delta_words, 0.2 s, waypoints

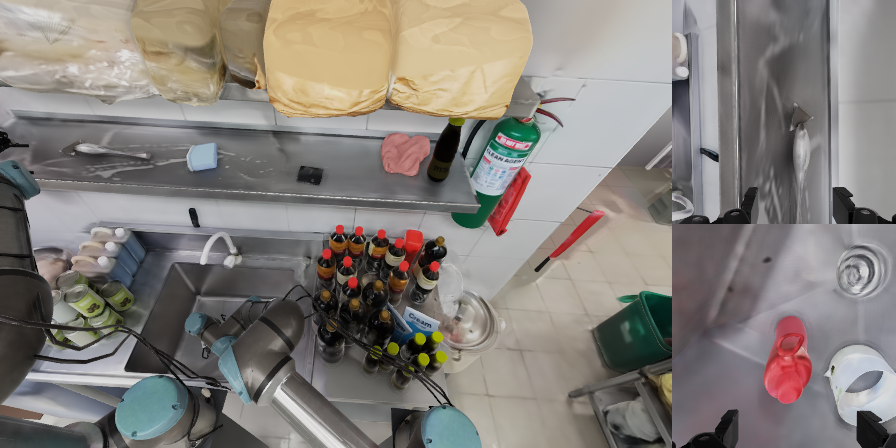R -346 1316 472, 34 93 16, -42 0 91, 88. L -738 483 599, 6 57 82, 4 -82 57, 59. Camera 1669, 2 76 65, 100 -3 0

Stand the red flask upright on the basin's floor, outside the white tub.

R left 1 near 2 tipaway 0 L right 0 tipaway 0 open 1
